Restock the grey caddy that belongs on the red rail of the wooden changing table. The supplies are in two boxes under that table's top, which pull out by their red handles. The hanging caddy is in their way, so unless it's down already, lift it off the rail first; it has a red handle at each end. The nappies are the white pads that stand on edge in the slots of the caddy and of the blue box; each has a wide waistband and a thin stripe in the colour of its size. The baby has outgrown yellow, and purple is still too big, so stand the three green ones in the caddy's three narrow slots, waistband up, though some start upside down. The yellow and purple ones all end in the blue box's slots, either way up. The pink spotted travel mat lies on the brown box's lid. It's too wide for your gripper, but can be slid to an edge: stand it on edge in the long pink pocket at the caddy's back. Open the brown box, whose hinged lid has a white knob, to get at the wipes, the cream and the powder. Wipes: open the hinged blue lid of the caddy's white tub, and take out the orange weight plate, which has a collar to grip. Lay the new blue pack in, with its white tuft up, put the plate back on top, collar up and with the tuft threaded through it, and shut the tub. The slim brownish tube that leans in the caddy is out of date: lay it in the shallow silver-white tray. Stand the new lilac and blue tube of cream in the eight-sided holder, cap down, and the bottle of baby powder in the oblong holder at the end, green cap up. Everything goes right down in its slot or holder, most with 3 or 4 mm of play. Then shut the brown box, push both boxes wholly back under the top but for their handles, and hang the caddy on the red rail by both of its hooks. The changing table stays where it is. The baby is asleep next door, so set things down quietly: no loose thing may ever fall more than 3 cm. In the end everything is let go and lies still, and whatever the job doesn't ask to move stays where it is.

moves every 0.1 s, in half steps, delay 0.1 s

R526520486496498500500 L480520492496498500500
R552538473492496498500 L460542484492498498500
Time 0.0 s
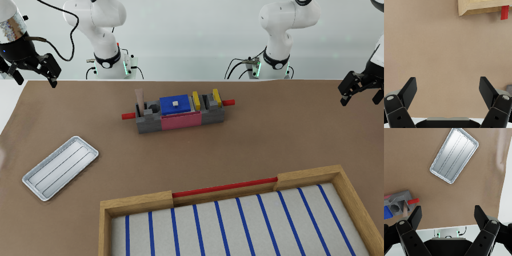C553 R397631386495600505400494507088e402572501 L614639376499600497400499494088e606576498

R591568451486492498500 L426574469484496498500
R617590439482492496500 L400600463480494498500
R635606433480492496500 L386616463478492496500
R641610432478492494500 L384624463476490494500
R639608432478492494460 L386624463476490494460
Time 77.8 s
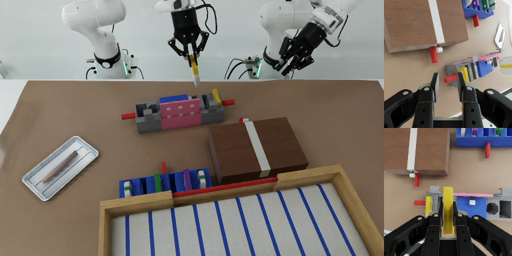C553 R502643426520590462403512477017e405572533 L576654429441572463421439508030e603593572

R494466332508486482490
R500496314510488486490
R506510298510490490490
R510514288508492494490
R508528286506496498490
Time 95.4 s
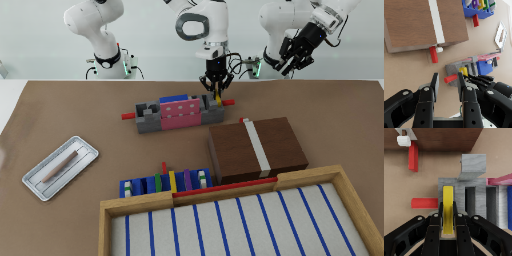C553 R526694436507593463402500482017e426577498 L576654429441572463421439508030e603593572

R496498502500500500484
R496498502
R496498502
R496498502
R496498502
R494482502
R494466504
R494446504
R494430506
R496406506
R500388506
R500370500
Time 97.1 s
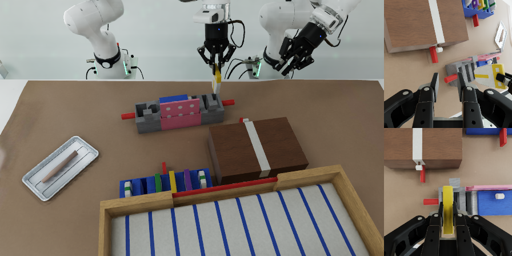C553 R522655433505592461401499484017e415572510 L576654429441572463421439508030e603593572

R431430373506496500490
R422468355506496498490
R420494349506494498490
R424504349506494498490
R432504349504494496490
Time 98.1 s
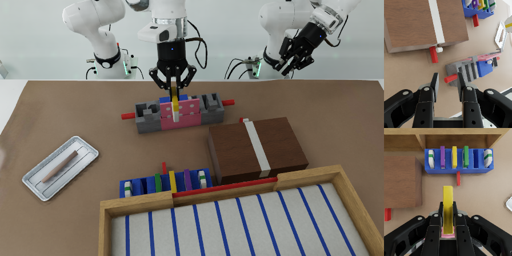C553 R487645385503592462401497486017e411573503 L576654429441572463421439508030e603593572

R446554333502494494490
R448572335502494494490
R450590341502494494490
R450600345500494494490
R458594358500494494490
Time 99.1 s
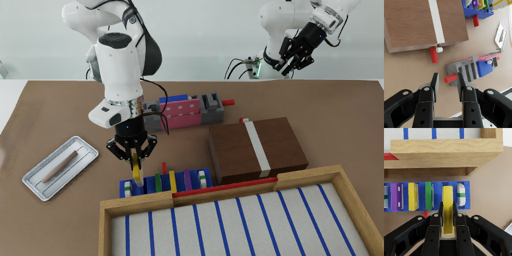C553 R463669344503593463401497486017e416584475 L576654429441572463421439508030e603593572

R512536470498494494490
R512530472498494494490
R510524474498494496490
R508520476498494496490
R508516476498494496490
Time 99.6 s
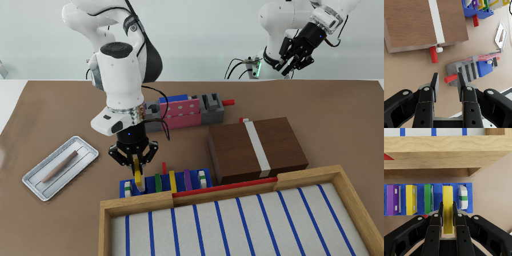C553 R463673342503593463401498486017e417585473 L576654429441572463421439508030e603593572

R508514476498494496490
R508514476498494496490
R508514476498494496490
R508514478500496496490
R506510482
R506504486
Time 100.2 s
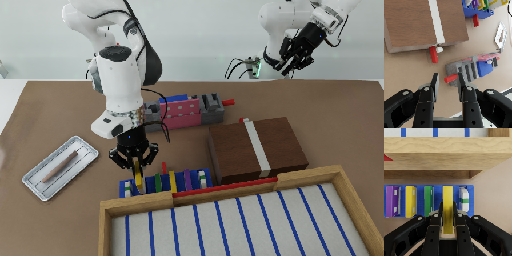C553 R464675341505593463401499484017e417586471 L576654429441572463421439508030e603593572

R506498494
R504496500
R502496504
R502498506
R500498508
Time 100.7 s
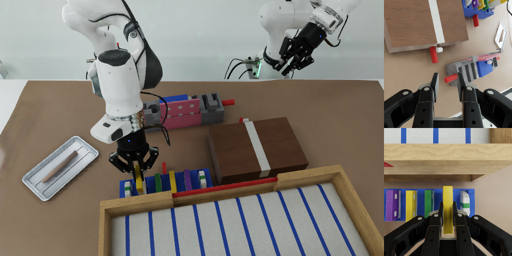C553 R465675339506593463401499484017e417588470 L576654429441572463421439508030e603593572

R498500508
R498500506
R496500506
R496500506
R496500506
R498500506
R498500506
R498500508
R498498506
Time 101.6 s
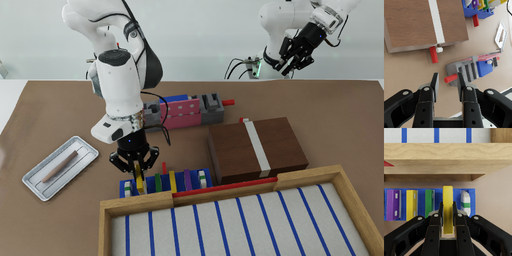C553 R465675339506593463401500484017e417588470 L576654429441572463421439508030e603593572

R498498506
R496498506
R498498506
R498498506
R498498506
R498498504
R498506504
R498512502
R498516500
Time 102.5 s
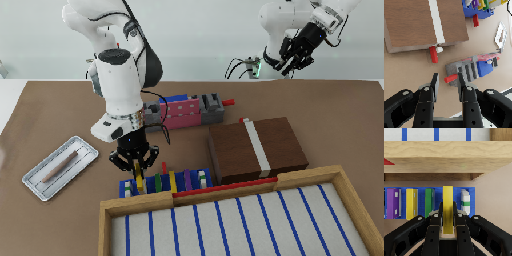C553 R465675340506593464401499484017e417587470 L576654429441572463421439508030e603593572

R500518498
R500518494
R502520492
R502516490
R504510488
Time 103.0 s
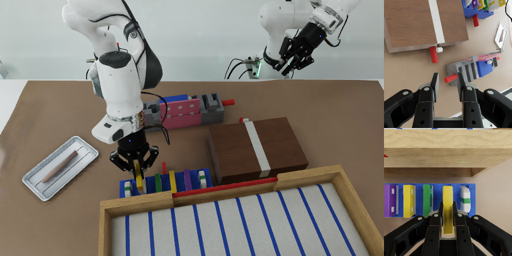C553 R464678341505594465401499484017e417587470 L576654429441572463421439508030e603593572

R504508486494500498490
R504506484494500498490
R504504484494502498490
R504504486
R504504486
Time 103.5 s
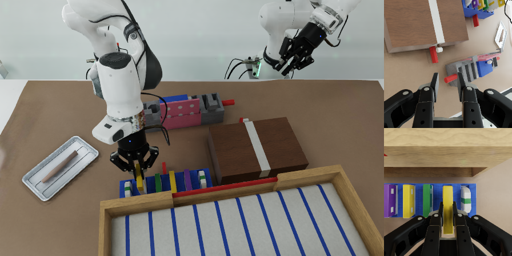C553 R464678341505593464401499483017e417587470 L576654429441572463421439508030e603593572

R502506490
R502506490
R500506492
R500504492
R500502494
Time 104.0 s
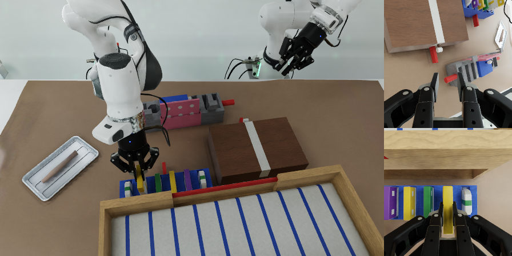C553 R464679340506593463401500484017e417587470 L576654429441572463421439508030e603593572

R500500494
R500498494
R502498496
R502498496
R502498496
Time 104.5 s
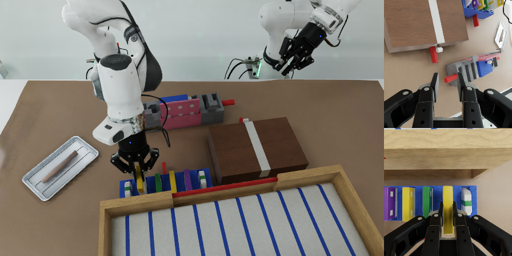C553 R464679340505593463401500484017e417588470 L576654429441572463421439508030e603593572

R502498496
R502498496
hold
hold
hold
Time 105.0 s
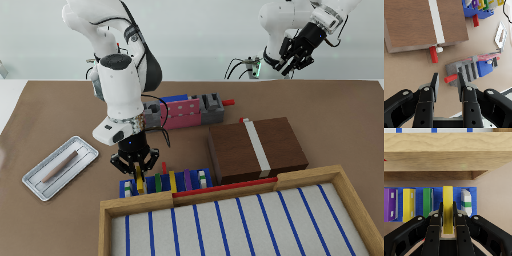C553 R464679340506593462401500484017e417588469 L576654429441572463421439508030e603593572

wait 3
R500516502
R500534502
R500554502
R502568500
R502566500
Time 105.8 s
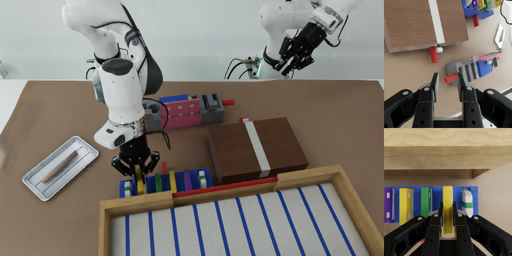C553 R464683339505593463401499484017e417589468 L576654429441572463421439508030e603593572

R500558502
R498542504
R496528506
R496516506
R496510506
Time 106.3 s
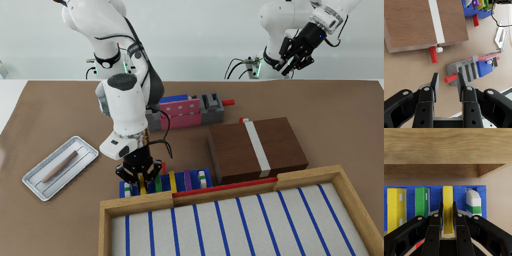C553 R465692339505593464401499484017e419592464 L576654429441572463421439508030e603593571

R496506506498500498514
R496504506498500498512
R496504508498500498512
R496504508
R494506510
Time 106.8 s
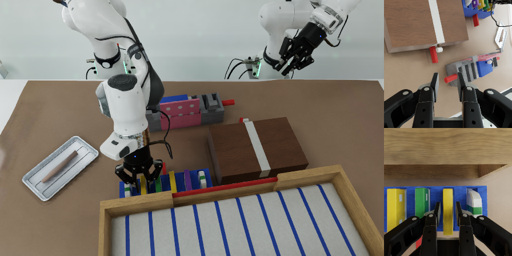C553 R465692338505593463401499484029e419593464 L576654429441572463421439508030e603593571

R494504510
R492500508
R494496506
R494494504
R496492504
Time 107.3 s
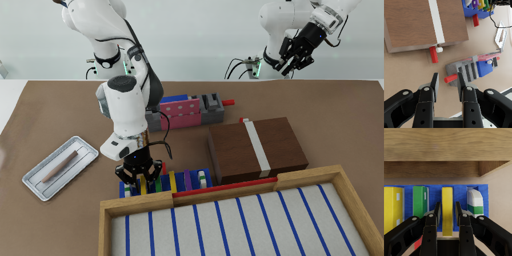C553 R465694339506593463401500484029e418592464 L576654429441572463421439508030e603593571

R498492506
R498472514
R498454522
R518436540500500500508
R537426558502500500508
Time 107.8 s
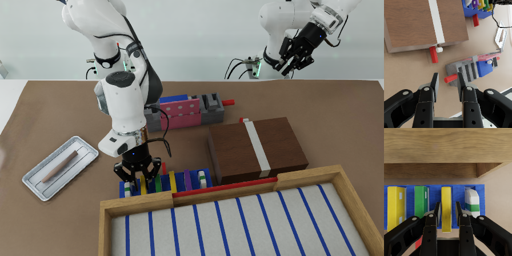C553 R464690339506592462401500484029e418591466 L576654429441572463421439508030e603593571

R583438581504500500507
R621454593
R645470598
R653482596
R647486588
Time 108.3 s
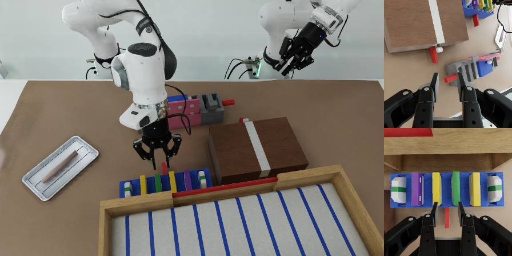C553 R482679353508592462401502484037e420585475 L576654429441572463421439508030e603593571

R639484580
R609484557
R584484537
R554486515
R538490502
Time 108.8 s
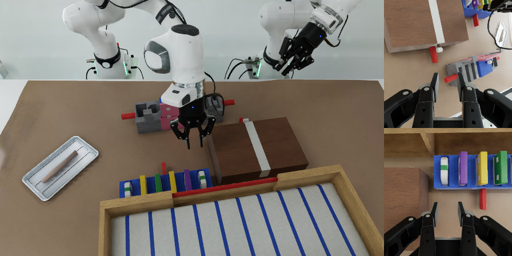C553 R505677368508592463401502483037e425584479 L576654429441572463421439508030e603593571

R524494494
R518496490
R514498488
R512500488
R512500488
R512500488
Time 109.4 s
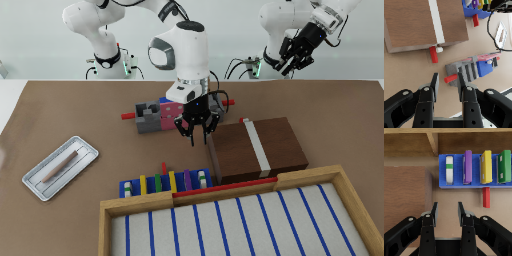C553 R507676370508592463401501484037e426584479 L576654429441572463421439508030e603593571

R516500488
R516502488
R514504488
R508504492
R502502496
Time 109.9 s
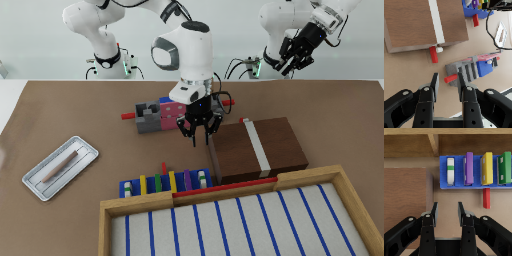C553 R509676369506593463401500484037e427585478 L576654429441572463421439508030e603593571

hold
R498496502
R496496504
R496496504
R496498504
R496498504
R496498504
R496498504
R496498504
R496506488
R498514470
R501528444
R503542418500498502500
R507542422
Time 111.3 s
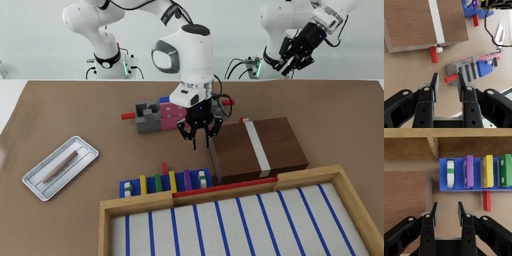C553 R509677366506593463401500485037e428587476 L576654429441572463421439508030e603593571

R511550416
R513550420500494500500
R511542428500494500500
R511542436500494500500
R511540446500494500500
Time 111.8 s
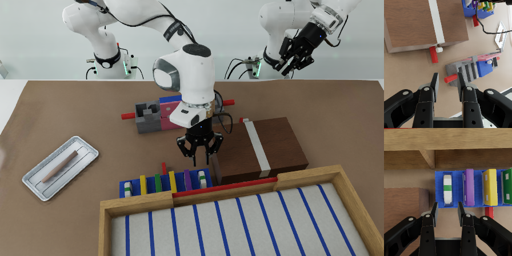C553 R509684355505593463401500486037e431594468 L576654429441572463421439508030e603593571

R510538456500494500500
R508532464500494502500
R508528468498492502500
R506526470498492502500
R506526472498494500500
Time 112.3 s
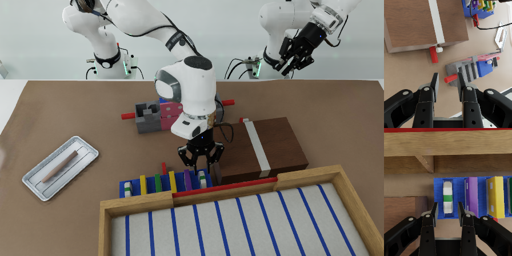C553 R510689351505593463401500486037e433599464 L576654429441572463421439508030e603593571

R506526472498494500500
R506528472498494500500
R506526472498494500500
R506520474498494500500
R506516474498494500500
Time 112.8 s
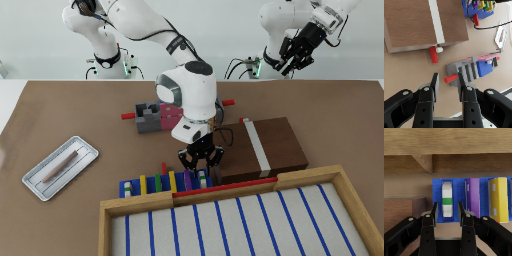C553 R510692350505593464401499486037e434601462 L576654429441572463421439508030e603593571

R506512476498494498500
R506510478498494500500
R506510480498494500500
R506510480498494500500
R504512482498494500500
